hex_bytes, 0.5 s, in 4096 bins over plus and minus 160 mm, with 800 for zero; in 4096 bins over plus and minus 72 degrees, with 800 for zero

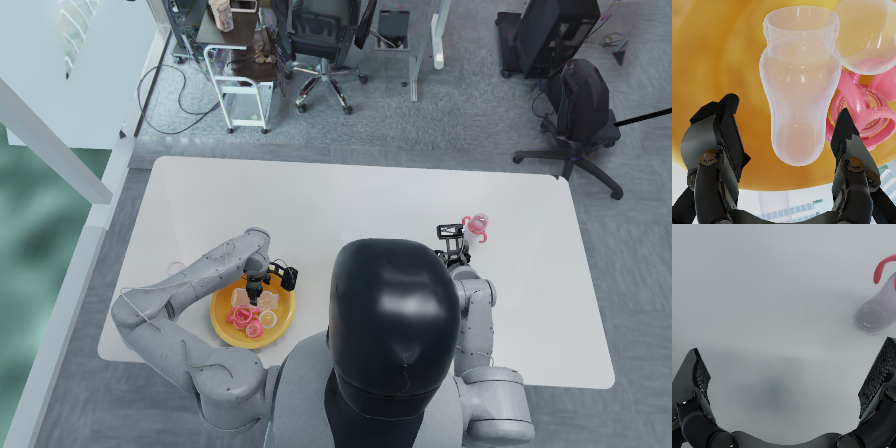R 328 1118 477, -8 59 80, 100 1 9, 121. L -239 1227 362, -10 98 -19, -11 -21 -97, 67. Camera 1288, 1 90 44, 100 -1 0

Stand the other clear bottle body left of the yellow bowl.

8008008008008008000008098359478067FE80BC64
